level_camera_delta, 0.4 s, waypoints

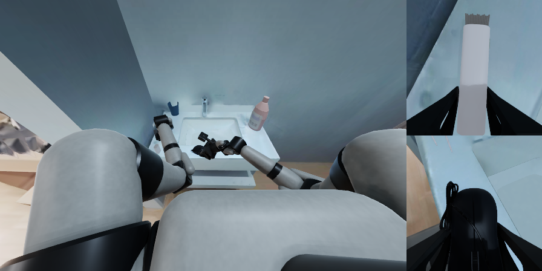R -1 555 408, -64 72 27, 40 0 92, 59. L -258 556 528, -22 87 44, 90 1 43, 38. Base. Camera 569, 0 72 70, 100 0 0

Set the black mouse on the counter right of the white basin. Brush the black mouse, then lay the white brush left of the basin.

R499500500500500500459 L503500502500500499462 B500500500
